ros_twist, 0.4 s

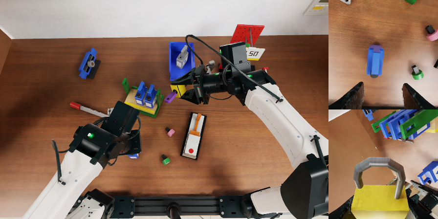R 349 -4 237, 10 90 -43, -53 -32 -78, 44. L 195 151 155, 21 -9 -97, 9 -99 11, 43. Camera 56 36 790, 37 1 -93, -1 -100 -1

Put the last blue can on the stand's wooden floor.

right_twist: {linear: {x: 0.000, y: 0.000, z: 0.000}, angular: {x: 0.00, y: 0.00, z: 0.00}}
right_gripper: {position: 0.030}
left_twist: {linear: {x: 0.002, y: -0.003, z: -0.041}, angular: {x: -0.01, y: 0.06, z: 0.03}}
left_gripper: {position: 0.042}
